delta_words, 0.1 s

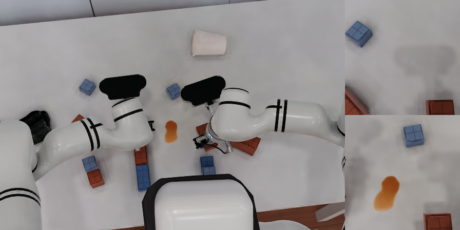R 91 1097 344, -5 99 13, 93 0 37, 31. L -91 1109 380, -4 96 27, 99 1 12, 31. Camera 1162, 0 94 35, 100 0 0

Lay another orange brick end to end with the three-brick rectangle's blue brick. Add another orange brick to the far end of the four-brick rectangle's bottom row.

R left 5 down 12 cw 9 close 13 L right 2 down 4 away 10 tipaway 0 close 13
